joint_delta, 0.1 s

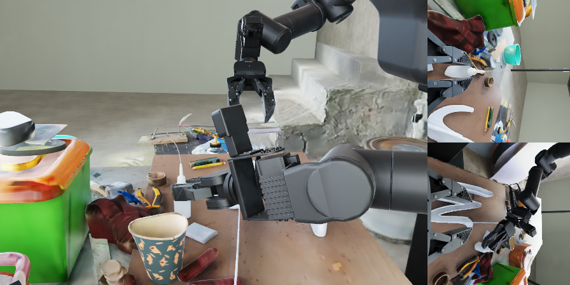R joints 28 -66 2 -129 -27 8 49, 271 -117 176, 4 85 -53, 100 -5 0, 55. L joints 8 28 -24 -108 10 15 -25, 415 30 77, 57 -74 -37, -79 -61 0, 28. Camera 399 690 399, -6 -94 -33, -100 6 1

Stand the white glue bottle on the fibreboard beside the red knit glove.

R500500500500500500500501 L498499498502499503500493
